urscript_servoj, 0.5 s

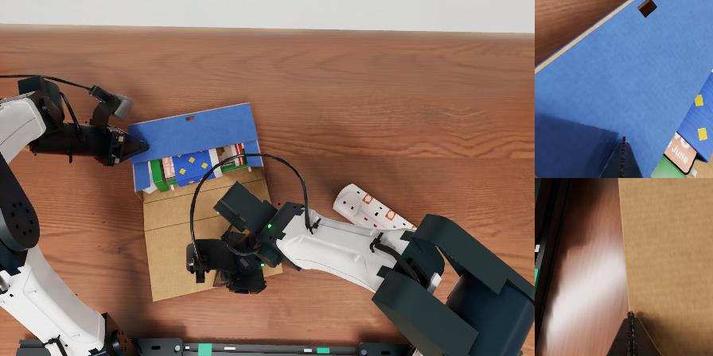R joints 54 104 53 -19 -36 -37, 132 92 53, -32 56 -76, 95 23 -23, 3. L joints 19 117 76 -47 47 47, 391 267 78, 28 -67 -69, -56 -70 45, 0. Camera 43 1 750, 39 1 -92, 2 -100 -1
servoj([0.9498, 1.8128, 0.9273, -0.3402, -0.6364, -0.6416]) # right
rq_move(248) # right
servoj([0.3289, 2.0496, 1.3327, -0.8159, 0.8174, 0.8184]) # left
rq_move(255) # left

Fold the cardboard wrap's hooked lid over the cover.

servoj([0.8282, 1.9533, 1.3376, -0.8844, -0.8608, -0.7483]) # right
rq_move(255) # right
servoj([0.3320, 2.0518, 1.3277, -0.8122, 0.8166, 0.8236]) # left
